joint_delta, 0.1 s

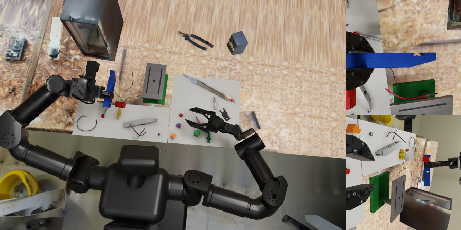R joints -59 -102 75 -127 -60 -15 41, 359 -185 151, 29 89 -34, 95 -24 20, 47. L joints 29 115 46 -111 179 51 61, 403 228 177, 23 -21 -95, -7 -98 20, 26. Camera -20 -146 1445, 28 3 -96, 13 -99 0

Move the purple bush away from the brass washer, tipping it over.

R501521498524510499527501 L486491481499501521511474
